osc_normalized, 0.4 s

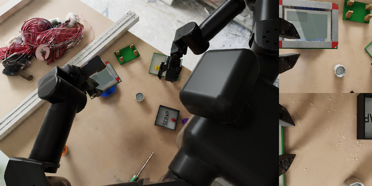R 235 -190 10, -7 20 -98, 92 38 1, 60. L 441 112 170, -9 -24 -97, -95 32 1, 33. Camera 137 185 964, 17 -22 -96, -79 -62 0

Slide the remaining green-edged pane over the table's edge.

[0.008, -0.089, 0.005, 0.003, 0.004, 0.112, -0.17, -0.003, -0.004, 0.000, 0.000, 0.000, 0.000, 0.34]
